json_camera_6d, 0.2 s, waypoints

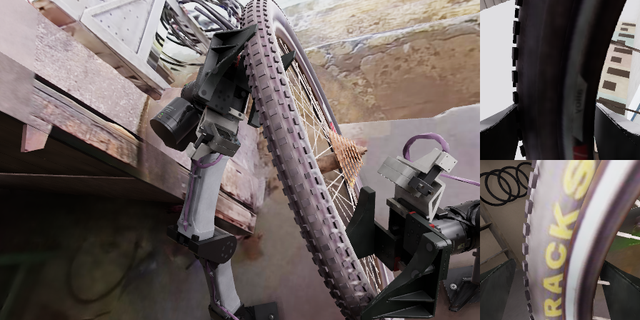R 134 149 426, -96 19 -19, -25 -35 90, 87. L 40 -151 472, 58 -3 -82, 78 33 54, 67. Camera 968, -47 -38 -80
{"right": {"position": [0.134, 0.149, 0.426], "rotation": [-0.109, -0.916, -0.385, -0.250, -0.350, 0.903], "gripper": 0.087}, "left": {"position": [0.040, -0.151, 0.472], "rotation": [-0.248, 0.945, -0.213, 0.778, 0.326, 0.537], "gripper": 0.067}}

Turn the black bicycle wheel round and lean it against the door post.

{"right": {"position": [0.155, 0.139, 0.434], "rotation": [-0.169, -0.929, -0.328, -0.229, -0.286, 0.930], "gripper": 0.087}, "left": {"position": [0.039, -0.149, 0.468], "rotation": [-0.238, 0.949, -0.208, 0.789, 0.314, 0.528], "gripper": 0.025}}
